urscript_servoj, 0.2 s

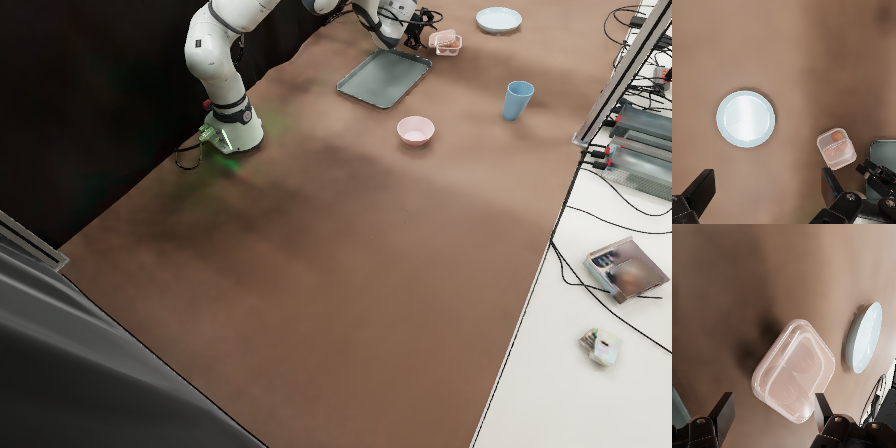R joints 40 54 28 -85 -118 163 -2, 339 226 79, 42 63 -65, 17 65 74, 68. L joints -6 1 0 -90 -1 89 -1, 551 480 466, -4 -2 -100, -7 -100 2, 88. Camera 853 -1124 863, -36 44 -82, 83 55 -8
servoj([0.6989, 0.9500, 0.4947, -1.4889, -2.0569, 2.8435, -0.0418]) # right
rq_move(58) # right
servoj([-0.1030, 0.0177, 0.0079, -1.5702, -0.0099, 1.5538, -0.0225]) # left
rq_move(0) # left

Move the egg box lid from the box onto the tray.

servoj([0.7007, 0.9612, 0.4964, -1.4670, -2.0874, 2.8585, -0.0419]) # right
rq_move(59) # right
